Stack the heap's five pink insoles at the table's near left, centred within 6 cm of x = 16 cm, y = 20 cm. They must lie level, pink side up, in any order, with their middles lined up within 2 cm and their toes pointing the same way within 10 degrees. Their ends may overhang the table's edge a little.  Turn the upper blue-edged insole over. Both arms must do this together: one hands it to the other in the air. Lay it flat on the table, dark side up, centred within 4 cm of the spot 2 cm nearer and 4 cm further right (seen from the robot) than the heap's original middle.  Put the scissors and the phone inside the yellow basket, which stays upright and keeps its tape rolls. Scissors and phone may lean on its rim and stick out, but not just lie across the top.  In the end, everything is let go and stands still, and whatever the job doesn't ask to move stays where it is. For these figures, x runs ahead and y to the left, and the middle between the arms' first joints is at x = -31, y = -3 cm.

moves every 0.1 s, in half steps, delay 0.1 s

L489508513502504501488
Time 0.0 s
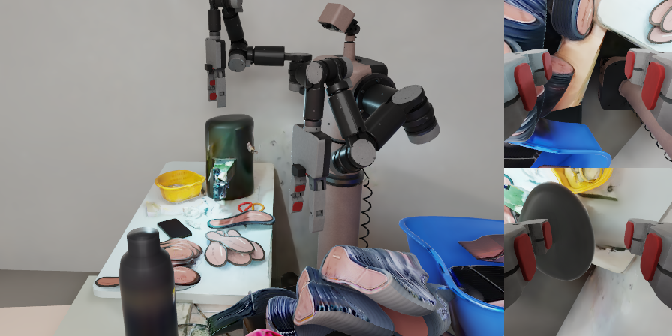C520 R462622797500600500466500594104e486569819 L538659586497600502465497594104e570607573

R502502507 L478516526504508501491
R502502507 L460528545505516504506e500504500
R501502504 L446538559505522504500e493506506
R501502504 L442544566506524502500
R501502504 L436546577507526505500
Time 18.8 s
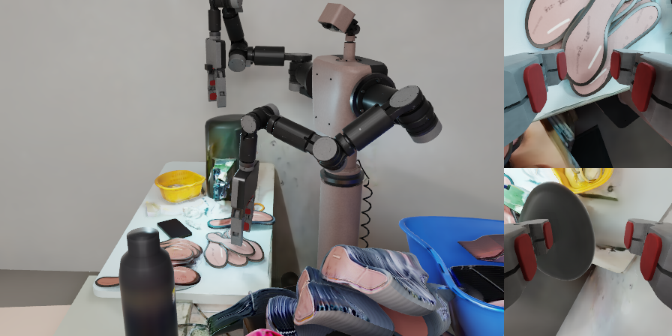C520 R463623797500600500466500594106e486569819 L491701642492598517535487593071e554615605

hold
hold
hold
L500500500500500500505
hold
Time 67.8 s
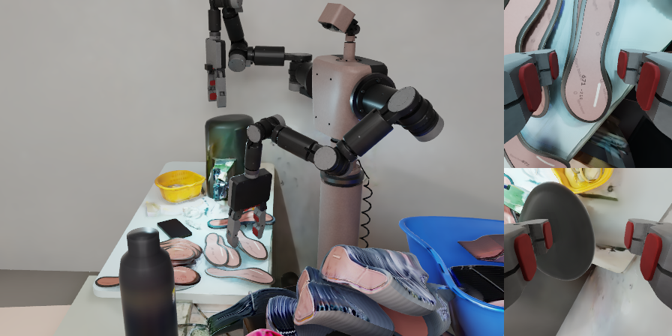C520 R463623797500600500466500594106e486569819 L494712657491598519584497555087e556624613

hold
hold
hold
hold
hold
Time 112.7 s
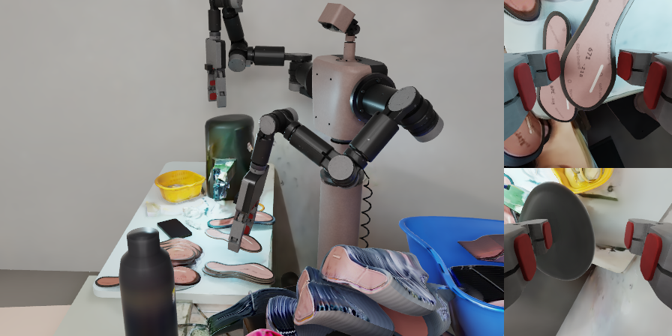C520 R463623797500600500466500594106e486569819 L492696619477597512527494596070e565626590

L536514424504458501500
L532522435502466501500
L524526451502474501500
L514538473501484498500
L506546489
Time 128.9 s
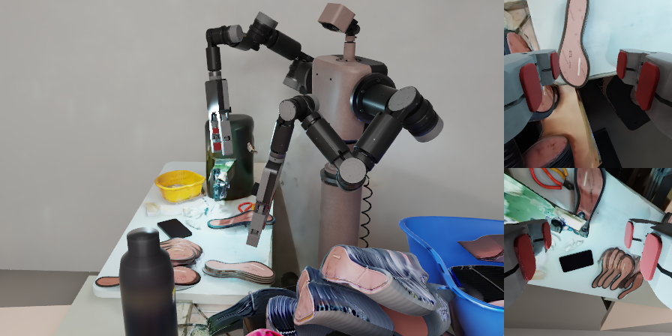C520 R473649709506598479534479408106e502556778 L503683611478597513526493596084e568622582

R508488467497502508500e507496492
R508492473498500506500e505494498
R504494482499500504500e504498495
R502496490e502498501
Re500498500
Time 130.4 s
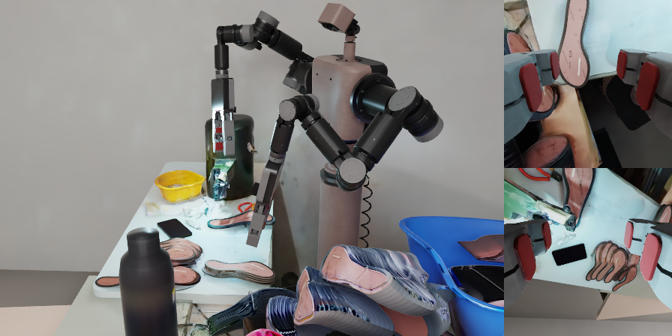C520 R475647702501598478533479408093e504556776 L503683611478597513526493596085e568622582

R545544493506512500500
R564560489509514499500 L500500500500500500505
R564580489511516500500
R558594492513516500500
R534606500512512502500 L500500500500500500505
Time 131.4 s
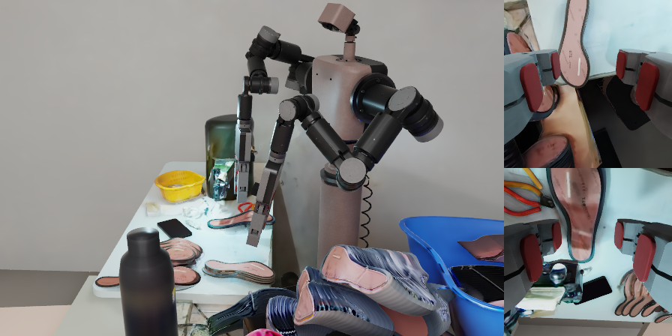C520 R488695702494600495510496401080e504571763 L503683611478597513526493596082e568622582

R498554506e488552493
R499542502e485548499
R503536499
R501532503
R501518503
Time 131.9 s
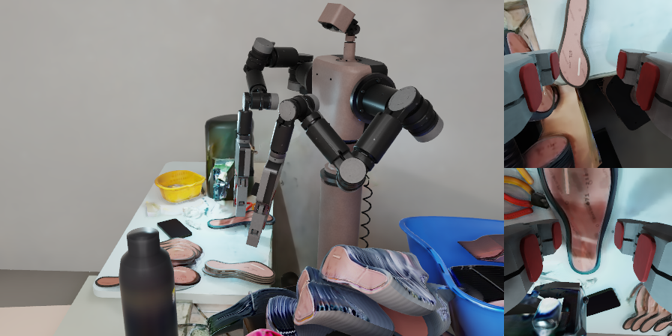C520 R488706702493600496509496400080e502580761 L503683611478597513526493596084e568622582

hold
hold
hold
hold
L500500500500500500505
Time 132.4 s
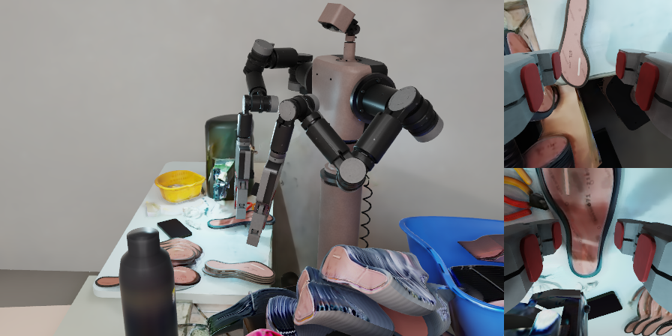C520 R488707702493600496509497400080e502581761 L503683611478597513526493596086e568622582

hold
hold
hold
hold
hold
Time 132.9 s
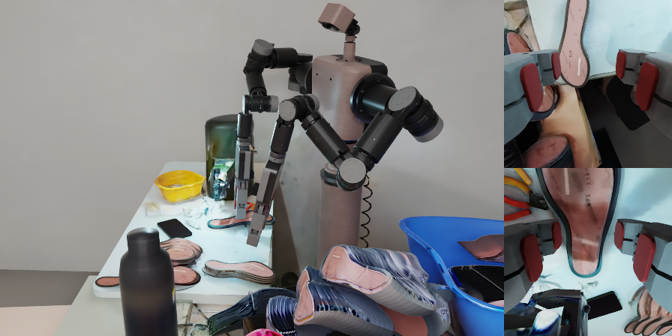C520 R488707702493600496509497400080e502581761 L503683611478597513526493596082e568622582

hold
hold
hold
L500500500500500500505
hold
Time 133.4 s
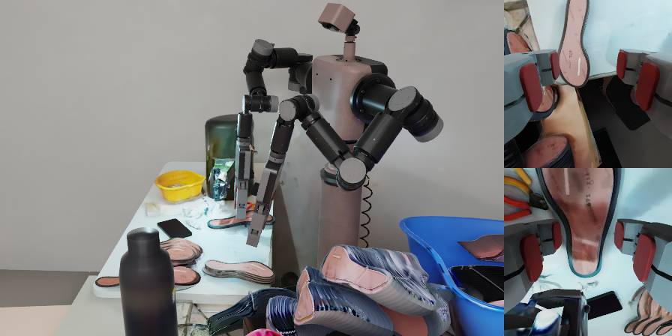C520 R488707702493600496509497400080e502581761 L503683611478597513526493596083e568622582

hold
hold
hold
hold
L500500500500500500506
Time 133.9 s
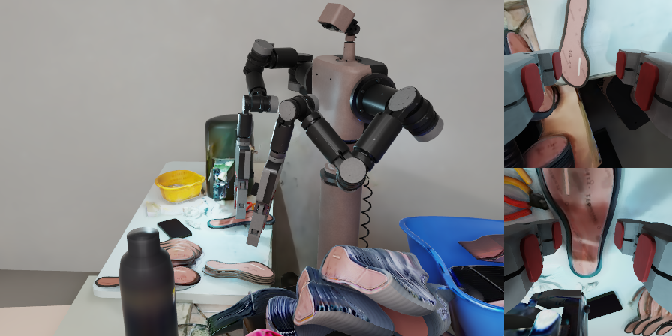C520 R488707702493600496509497400080e502581761 L503683611478597513526493596086e568622582

hold
hold
L500500500500500500505
hold
hold
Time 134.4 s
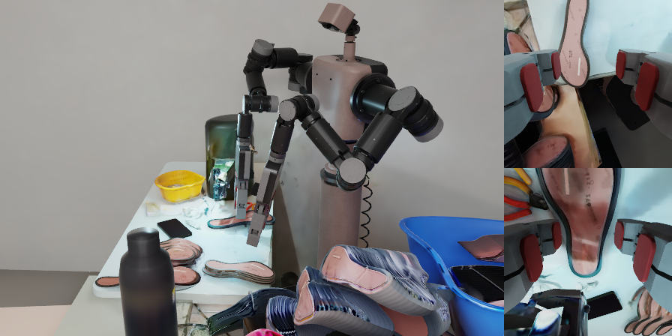C520 R488707702493600496509497400080e502581761 L503683610478597513526493596083e568622582

L500500500500500500505
hold
hold
hold
hold
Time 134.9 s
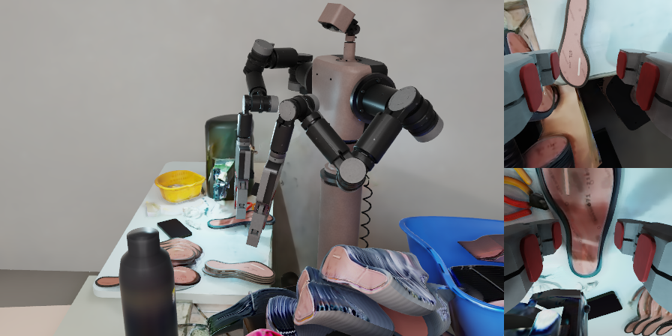C520 R488707702493600496509497400080e502581761 L503683610478597513526493596084e568622582

hold
hold
hold
hold
hold
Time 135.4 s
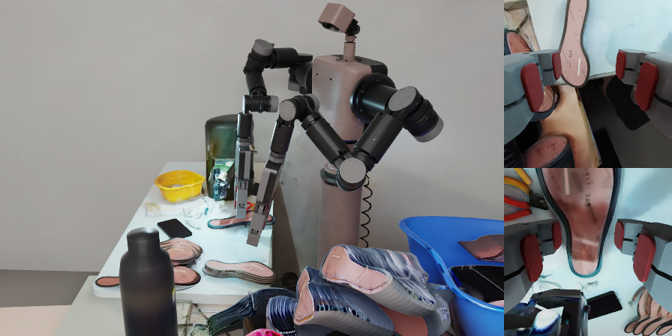C520 R488707702493600496509497400080e502581761 L503683610478597513526493596086e568622582

hold
hold
hold
hold
hold
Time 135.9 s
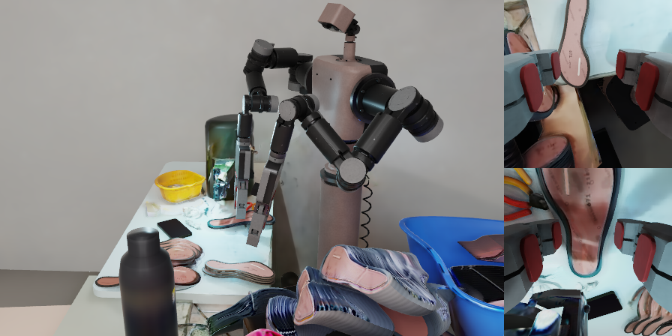C520 R488707702493600496509497400080e502581761 L503683611478597513526493596082e568622582

hold
hold
hold
L500500500500500500505
hold
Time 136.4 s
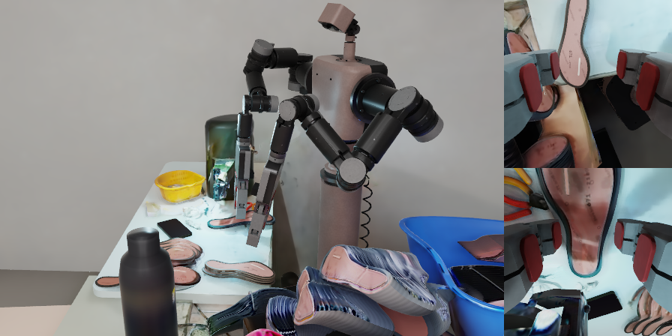C520 R488707702493600496509497400080e502581761 L503683611478597513526493596083e568622582

hold
L500500500500500500505
hold
hold
hold
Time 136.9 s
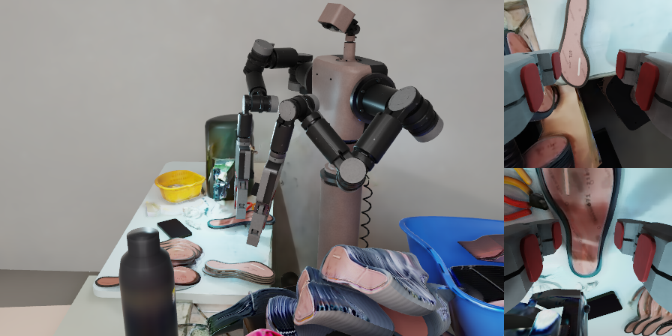C520 R488707702493600496509497400080e502581761 L503683611478597513526493596086e568622582

hold
hold
hold
hold
hold
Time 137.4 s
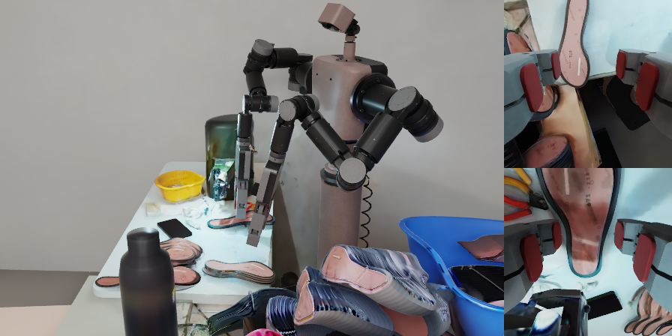C520 R488707702493600496509497400080e502581761 L503683611478597513526493596083e568622582

hold
hold
hold
hold
hold
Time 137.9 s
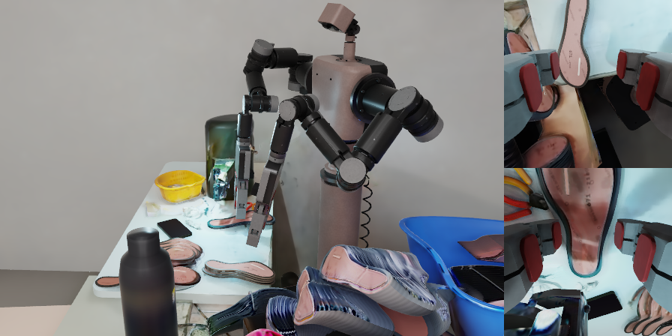C520 R488707702493600496509497400080e502581761 L503683611478597513526493596084e568622582

hold
hold
hold
hold
hold
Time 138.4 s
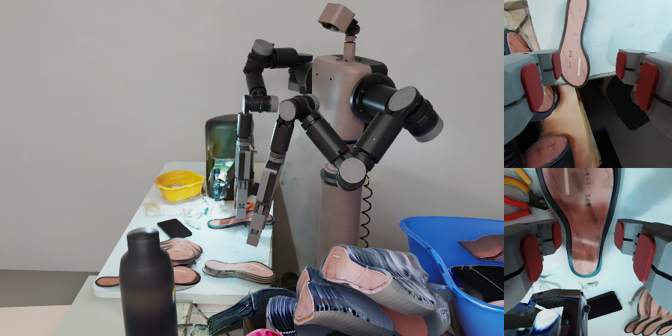C520 R488707702493600496509497400080e502581761 L503683610478597513526493596086e568622582

hold
hold
hold
hold
hold
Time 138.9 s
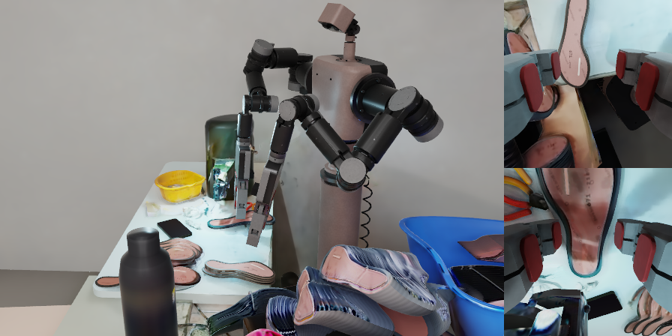C520 R488707702493600496509497400080e502581761 L503683610478597513526493596083e568622582

hold
hold
hold
hold
hold
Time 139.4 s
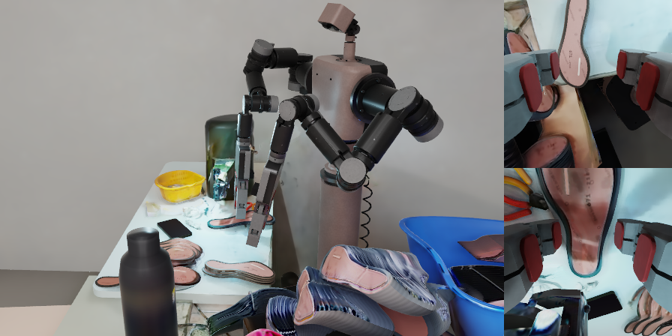C520 R488707702493600496509497400080e502581761 L503683611478597513526493596084e568622582

hold
hold
hold
hold
hold
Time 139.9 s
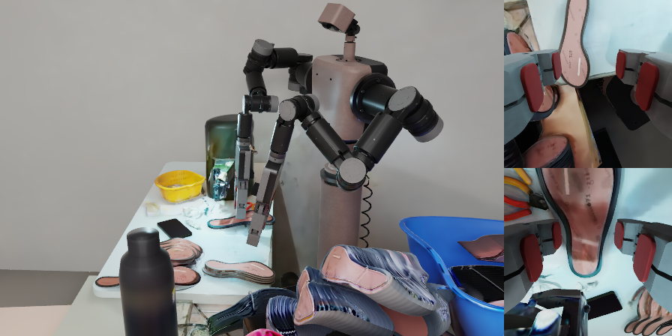C520 R488707702493600496509497400080e502581761 L503683611478597513526493596086e568622582

hold
hold
hold
hold
hold
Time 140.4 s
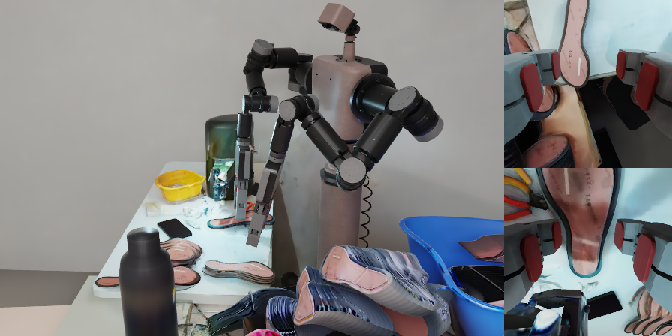C520 R488707702493600496509497400080e502581761 L503683611478597513526493596082e568622582

hold
hold
hold
hold
R494516500503500499500
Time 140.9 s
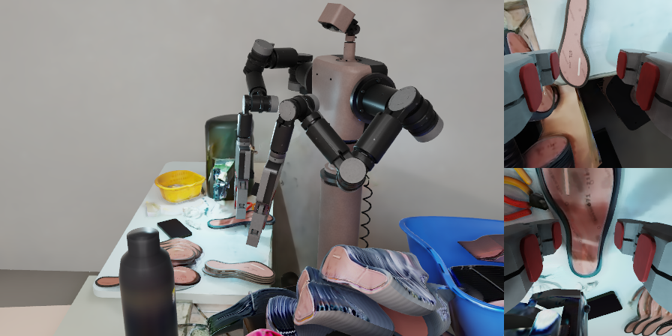C520 R488707702493600496509497400080e502582761 L503683611478597513526493596085e568622582

R489532500
R494532500
R500528500
R500520500
R502514501e493526506 L500500500500500500505
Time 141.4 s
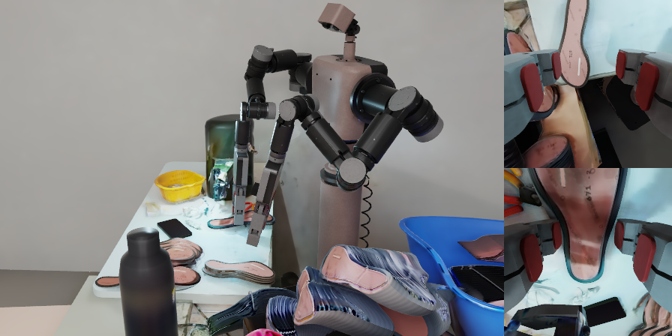C520 R486713702494600497508497400080e503587759 L503683611478597513526493596086e568622582

R500506500500500500469e493520506
R502504501500500500469
hold
R500500500500500500506
hold
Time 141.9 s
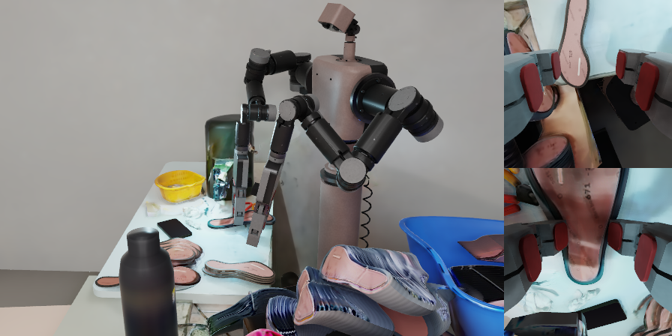C520 R486714702493600497509498400050e502590760 L503683611478597513526493596082e568622582

L500500500500500500505
hold
hold
L500500500500500500505
hold
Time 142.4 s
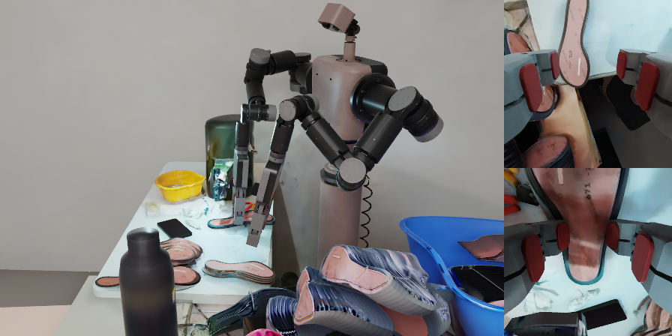C520 R486714702493600497509498400049e502590760 L503683611478597513526493596085e568622582

hold
hold
hold
hold
hold
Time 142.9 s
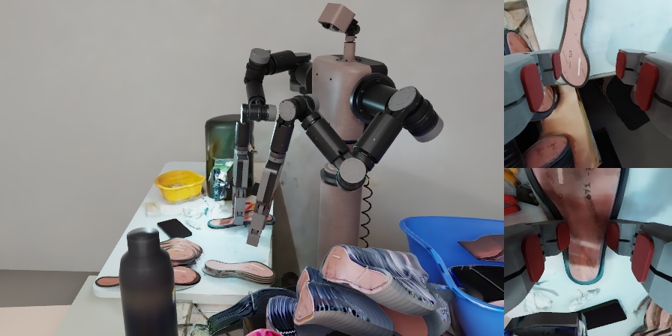C520 R486714702493600497509498400049e502590760 L503683611479597513526493596086e568622582

hold
hold
hold
hold
hold
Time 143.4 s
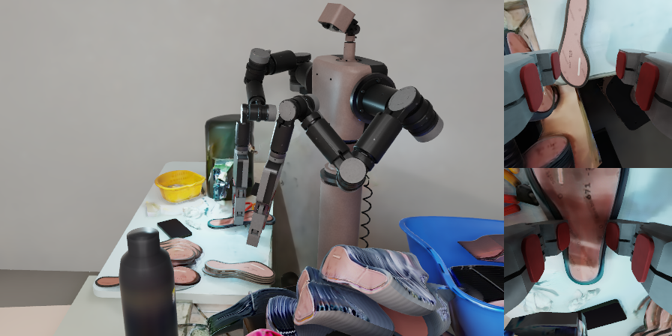C520 R486714702493600497509498400049e502590760 L503683611479597513526493596083e568622582

hold
hold
hold
L500500500500500500505
hold
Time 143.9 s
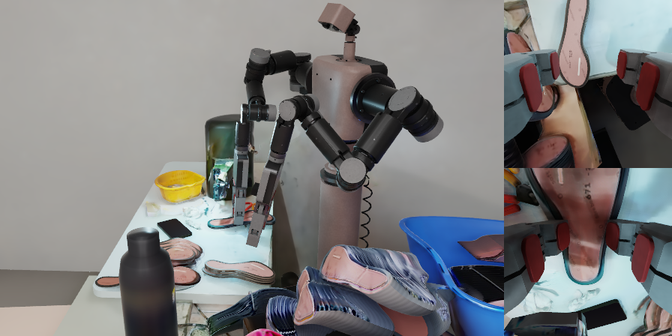C520 R486714702493600497509498400049e502590760 L503683611479597513526493596084e568622582

hold
L500500500500500500505
hold
hold
L500500500500500500505
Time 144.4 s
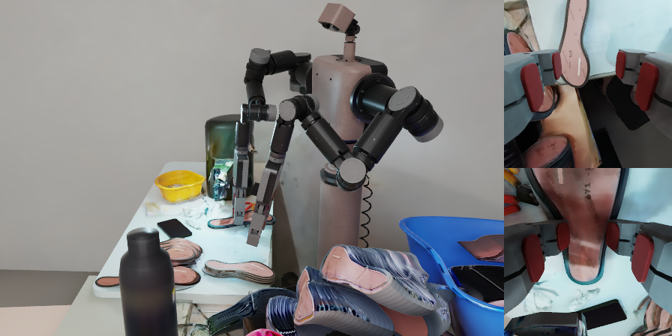C520 R486714702493600497509498400049e502590760 L503683611479597513526493596086e568622582

hold
hold
hold
hold
hold
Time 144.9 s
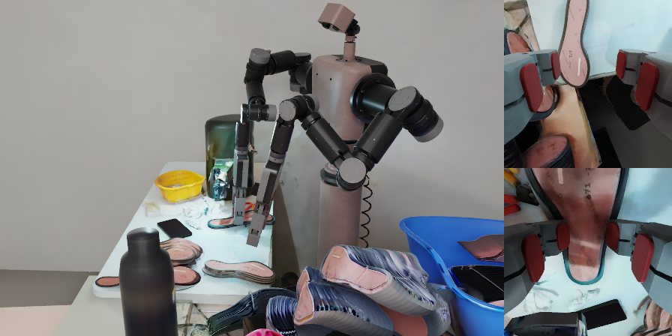C520 R486714702493600497509498400049e502590760 L503683611479597513526493596082e568622582

L500500500500500500505
hold
hold
L500500500500500500506
hold
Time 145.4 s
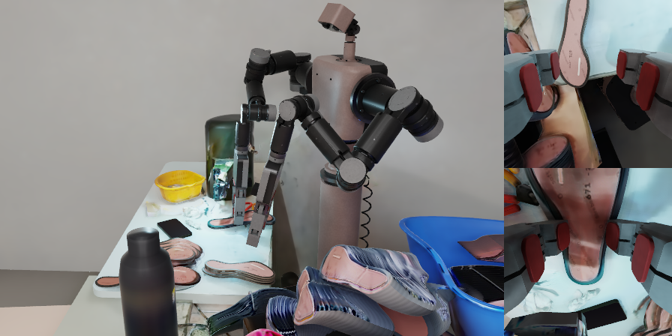C520 R486714702493600497509498400049e502590760 L503683611479597513526493596083e568622582

hold
hold
hold
hold
hold
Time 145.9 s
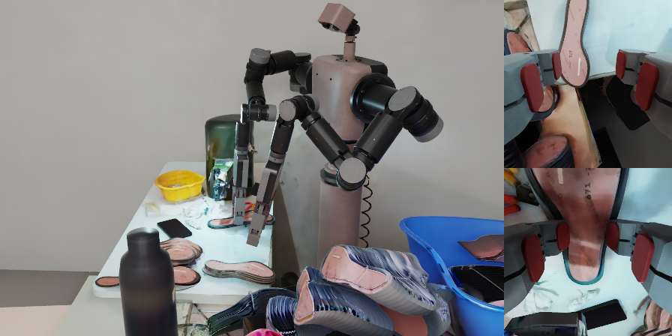C520 R486714702493600497509498400049e502590760 L503683611479597513526493596086e568622582

hold
hold
hold
R500484500
R500468500
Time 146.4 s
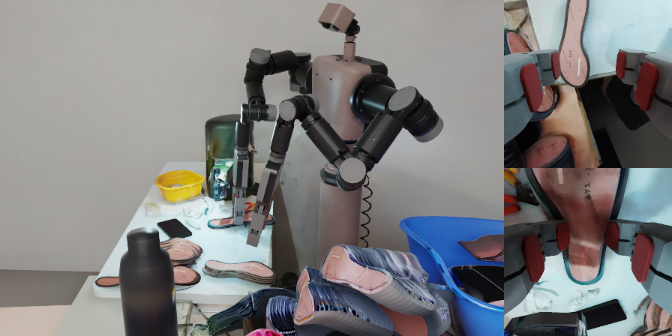C520 R486713702493600497509498400049e502589760 L503683611479597513526493596082e568622582

R499464497
R498466499
R498480499e495498507
R498496499e496508505
hold
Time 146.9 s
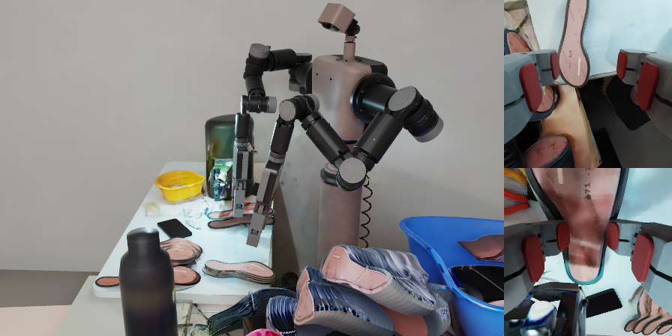C520 R486707702493600497509497400049e502586761 L503683611479597513526493596084e568622582

hold
hold
hold
hold
hold
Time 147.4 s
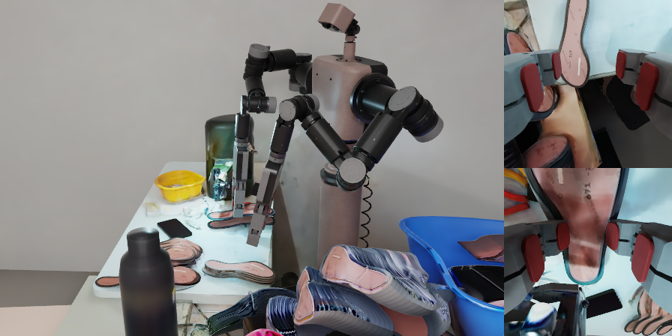C520 R486707702493600497509497400049e501586761 L503683611479597513526493596086e568622582

hold
hold
hold
hold
hold
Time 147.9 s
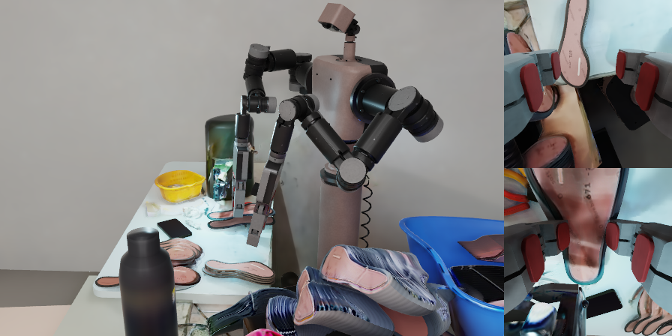C520 R486707702493600497509497400049e501586761 L503683611479597513526493596083e568622582

hold
hold
hold
hold
hold
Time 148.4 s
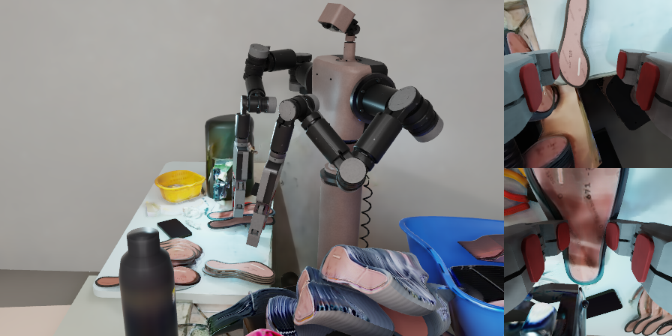C520 R486707702493600497509497400049e501586761 L503683611479597513526493596084e568622582

hold
hold
hold
hold
hold
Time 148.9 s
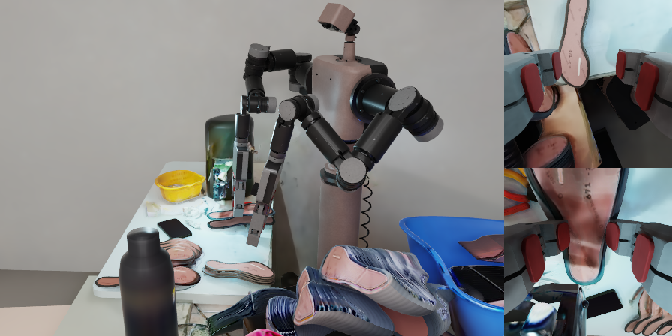C520 R486707702493600497509497400049e501586761 L503683611479597513526493596086e568622582

hold
hold
hold
hold
hold
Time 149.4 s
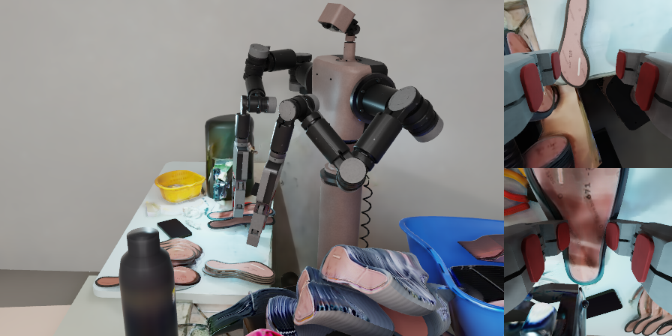C520 R486707702493600497509497400049e501586761 L503683611479597513526493596083e568622582

L500500500500498500505
hold
hold
hold
hold
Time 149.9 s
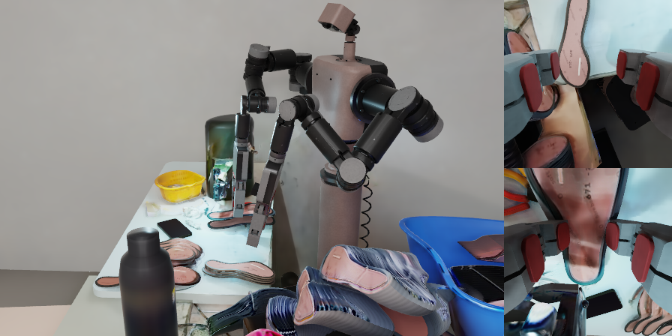C520 R486707702493600497509497400049e501586761 L503683610479597512525493597084e568622582

hold
hold
hold
hold
L500500500500500500506
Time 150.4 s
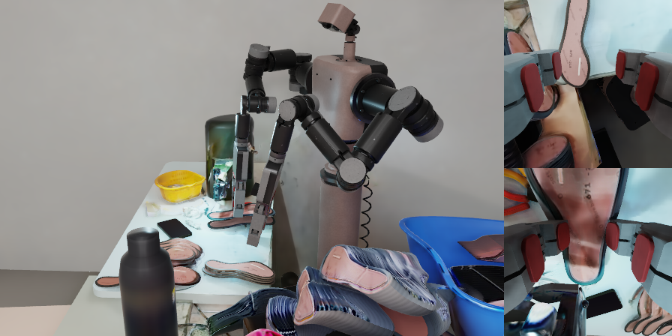C520 R486707702493600497509497400049e501586761 L503683610479597512525493597086e568622582

hold
hold
hold
hold
hold
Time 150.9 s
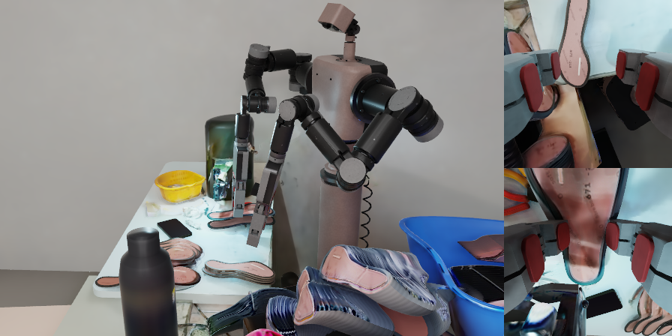C520 R486707702493600497509497400049e501586761 L503683610479597512525493597082e568622582

hold
hold
hold
hold
hold
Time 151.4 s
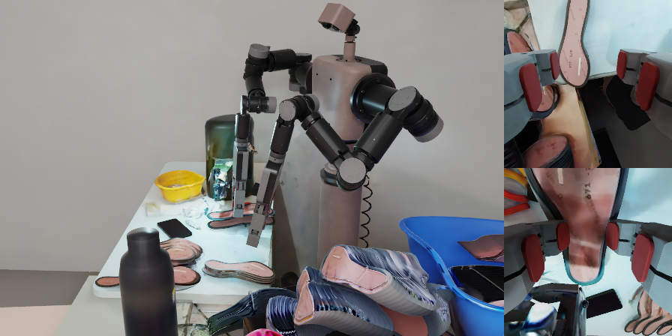C520 R486707702493600497509497400049e501586761 L503683610479597512525493597084e568622582

hold
hold
hold
hold
hold
